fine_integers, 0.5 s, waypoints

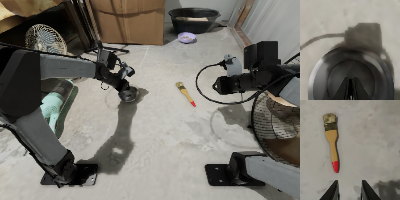R 299 -283 181, 66 12 -74, 18 -98 1, 26. L 406 130 71, 40 -43 -81, -71 -70 2, 6. Camera -80 -1 545, 64 1 -77, 1 -100 -1
29911,-28278,18141,-28675,-2640,-11025,2558,40565,12972,7114,25604,-10574,8191,641

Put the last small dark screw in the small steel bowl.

29929,-28277,18162,-28681,-2634,-11050,2632,39761,13768,7114,25788,-10476,8505,0
